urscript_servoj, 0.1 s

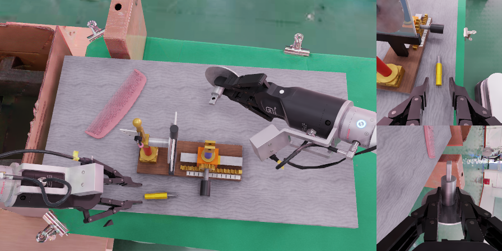R joints -86 42 95 62 -30 -44 -84, 564 -40 316, 42 80 -43, 25 35 90, 20. L joints 89 -28 -91 -74 39 60 7, 350 120 220, 10 -76 -64, -99 -13 0, 31. Camera 232 3 990, 34 3 -94, 8 -100 0
servoj([-1.4955, 0.7404, 1.6548, 1.0778, -0.5171, -0.7738, -1.4684]) # right
rq_move(203) # right
servoj([1.5525, -0.4894, -1.5802, -1.2891, 0.6863, 1.0505, 0.1278]) # left
rq_move(173) # left

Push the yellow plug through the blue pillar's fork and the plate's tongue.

servoj([-1.4059, 0.7648, 1.6230, 1.0576, -0.5978, -0.8454, -1.5155]) # right
rq_move(255) # right
servoj([1.5439, -0.4893, -1.5745, -1.3028, 0.6997, 1.0431, 0.1164]) # left
